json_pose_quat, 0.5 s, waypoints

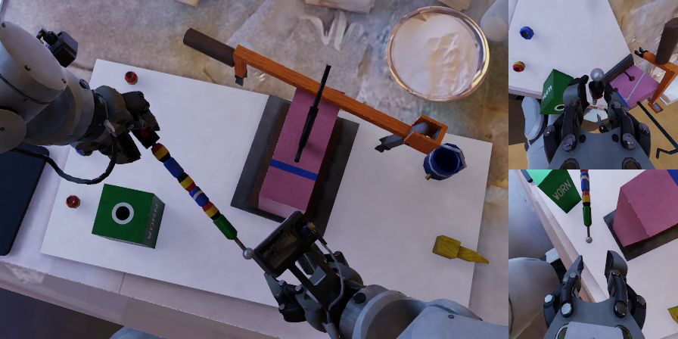R 259 0 106, 16 65 -74, 89 -42 -17, 41. L 352 227 141, 21 -28 -94, 78 -52 33, 27. Camera 222 25 864, 18 7 -98, 36 -93 0
{"right": {"position": [0.259, 0.000, 0.106], "rotation": [0.255, -0.805, -0.474, -0.250], "gripper": 0.041}, "left": {"position": [0.352, 0.227, 0.141], "rotation": [0.174, 0.872, 0.455, 0.031], "gripper": 0.027}}

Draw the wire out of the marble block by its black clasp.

{"right": {"position": [0.260, -0.001, 0.106], "rotation": [0.255, -0.806, -0.472, -0.250], "gripper": 0.040}, "left": {"position": [0.342, 0.153, 0.158], "rotation": [0.120, 0.890, 0.430, 0.097], "gripper": 0.000}}
